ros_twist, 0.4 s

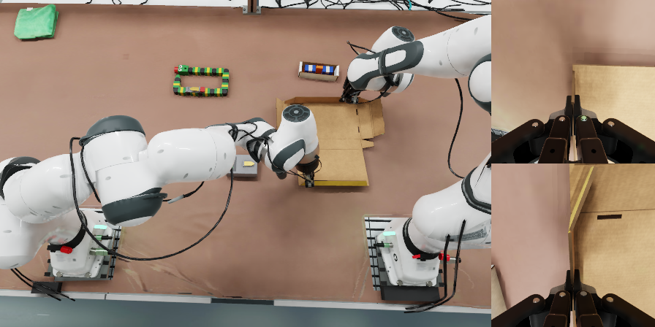R 517 -363 41, 0 21 -98, -100 2 0, 4. L 182 -222 54, -22 -26 -94, 97 -1 -23, 4. Camera -142 -15 1094, 35 1 -94, 2 -100 -1

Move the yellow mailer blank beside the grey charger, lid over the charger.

right_twist: {linear: {x: 0.000, y: 0.022, z: 0.000}, angular: {x: 0.00, y: 0.00, z: 0.00}}
right_gripper: {position: 0.000}
left_twist: {linear: {x: 0.050, y: 0.022, z: 0.103}, angular: {x: 0.00, y: 0.27, z: -0.01}}
left_gripper: {position: 0.000}
